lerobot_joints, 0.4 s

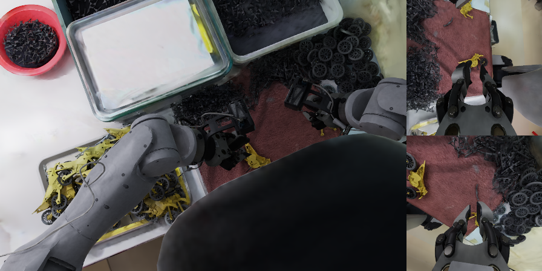R joints -78 3 46 -130 -26 6 36, 276 -287 80, 31 25 -92, 67 -74 3, 13. L joints 47 -65 -25 -102 26 -27 -57, 242 -91 125, -25 -71 -66, -95 3 32, 17. Camera 194 29 944, 14 -6 -99, -37 -93 0
{"right_j1.pos": -78.0, "right_j2.pos": 2.8, "right_j3.pos": 46.3, "right_j4.pos": -130.2, "right_j5.pos": -26.1, "right_j6.pos": 6.1, "right_j7.pos": 36.1, "right_grip.pos": 11, "left_j1.pos": 46.6, "left_j2.pos": -64.6, "left_j3.pos": -24.9, "left_j4.pos": -102.5, "left_j5.pos": 26.1, "left_j6.pos": -26.8, "left_j7.pos": -56.6, "left_grip.pos": 14}

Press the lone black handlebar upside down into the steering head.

{"right_j1.pos": -76.1, "right_j2.pos": -7.2, "right_j3.pos": 47.4, "right_j4.pos": -132.2, "right_j5.pos": -44.4, "right_j6.pos": 2.1, "right_j7.pos": 56.1, "right_grip.pos": 12, "left_j1.pos": 40.9, "left_j2.pos": -68.8, "left_j3.pos": -21.8, "left_j4.pos": -99.0, "left_j5.pos": 28.6, "left_j6.pos": -37.0, "left_j7.pos": -63.3, "left_grip.pos": 15}
